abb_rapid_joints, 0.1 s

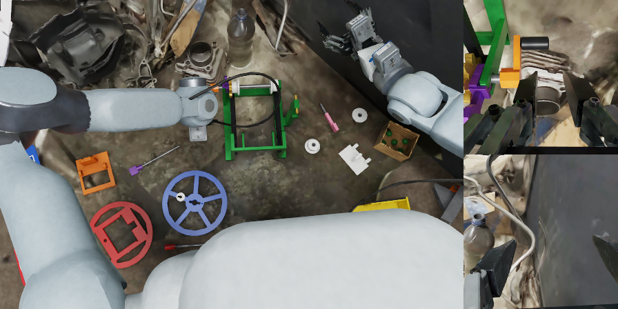R joints -20 21 -44 105 51 1 17, 599 -235 407, 89 33 -32, 43 -83 34, 75. L joints -16 -63 97 -90 46 4 47, 511 106 171, 43 1 -91, 2 100 2, 24. Camera 104 48 1194, 22 -2 -98, -9 -100 0
T_ROB_R: MoveAbsJ [-20.4,20.8,-43.9,104.7,50.9,1.0,17.0], vmax, fine, tool0;
T_ROB_R: g_MoveTo 74.7;
T_ROB_L: MoveAbsJ [-16.4,-63.5,97.1,-90.1,45.5,3.6,47.5], vmax, fine, tool0;
T_ROB_L: g_MoveTo 24.2;

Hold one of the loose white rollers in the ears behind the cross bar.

T_ROB_R: MoveAbsJ [-23.8,15.4,-40.7,106.0,40.3,3.2,10.1], vmax, fine, tool0;
T_ROB_R: g_MoveTo 76.2;
